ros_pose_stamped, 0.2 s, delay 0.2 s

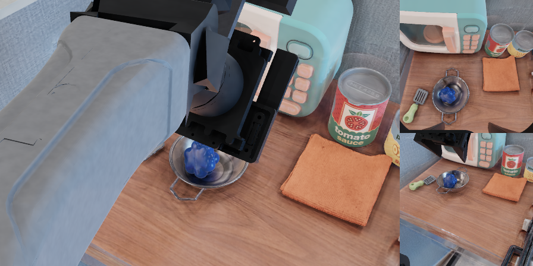R 288 64 144, 63 3 -78, 6 -100 1, 63. Camera -38 -114 587, 55 34 -76, 53 -85 0
pose: {position: {x: 0.2881, y: 0.0643, z: 0.1444}, orientation: {x: -0.942, y: -0.029, z: -0.335, w: 0.007}}
gripper: {position: 0.0628}

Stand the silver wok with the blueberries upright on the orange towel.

pose: {position: {x: 0.2554, y: 0.1056, z: 0.0789}, orientation: {x: -0.955, y: -0.008, z: -0.297, w: 0.000}}
gripper: {position: 0.0626}
